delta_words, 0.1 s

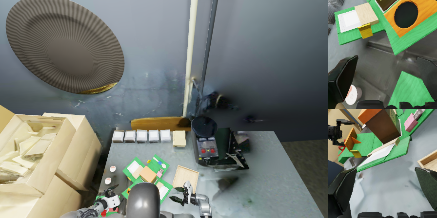R 71 1008 224, -90 30 30, 43 61 67, 81. L -251 1008 225, 52 58 62, 36 52 -78, 79. Camera 1071, 1 75 66, 100 -1 0

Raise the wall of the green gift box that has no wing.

R left 16 down 3 near 17 tipnear 1 tipleft 2 open 1 L left 1 down 1 near 2 tipaway 0 open 1
